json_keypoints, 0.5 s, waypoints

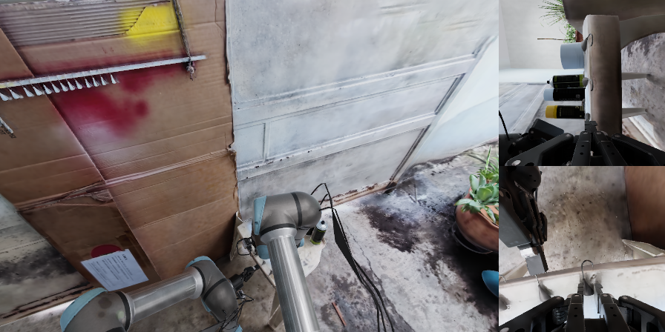R 551 -74 26, -4 1 -100, 92 39 -3, 18. L 468 -66 19, 59 -80 -10, -5 8 -100, 2. Camera -40 -14 1371, 68 -1 -73, -2 -100 0
{"right": {"points": [555.2, -75.0, 146.1, 533.6, -81.5, 26.7, 568.5, -66.8, 25.6]}, "left": {"points": [397.3, 30.4, 31.3, 467.1, -65.2, 8.6, 468.2, -67.0, 30.4]}}

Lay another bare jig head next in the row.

{"right": {"points": [554.4, -75.1, 146.8, 525.7, -84.5, 27.7, 574.4, -64.0, 26.0]}, "left": {"points": [397.3, 30.3, 31.3, 467.1, -65.3, 8.8, 468.2, -67.1, 30.2]}}
